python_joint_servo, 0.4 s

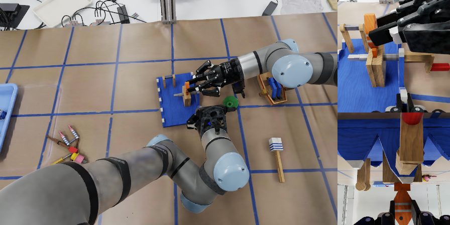R joints 83 -56 99 -99 -25 53, 588 -68 113, -12 93 -35, -99 -12 0, 26. L joints -136 -135 -105 8 129 -38, 521 -104 46, 78 9 -61, 12 -99 0, 10. Camera 226 -16 698, 41 4 -91, -2 -100 -5
right.servo_j([1.449, -0.983, 1.726, -1.729, -0.441, 0.931])
right.gripper.move(0.026)
left.servo_j([-2.367, -2.349, -1.835, 0.144, 2.248, -0.664])
left.gripper.move(0.010)

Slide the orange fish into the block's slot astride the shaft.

right.servo_j([1.449, -0.981, 1.726, -1.730, -0.441, 0.931])
right.gripper.move(0.040)
left.gripper.move(0.000)
